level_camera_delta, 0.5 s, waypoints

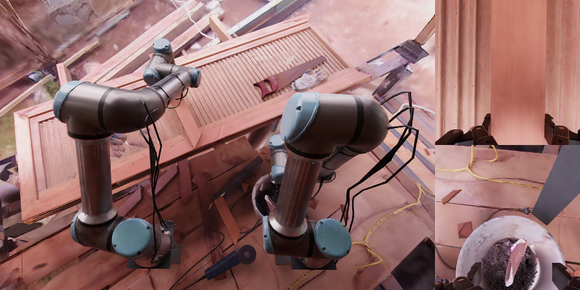R 305 1130 389, 25 93 -28, -75 0 -67, 88. L -233 973 820, 0 100 0, -90 0 -44, 63. Camera 1491, -1 88 48, 100 2 0

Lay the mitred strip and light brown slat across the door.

R500500500 L501478499500500500524
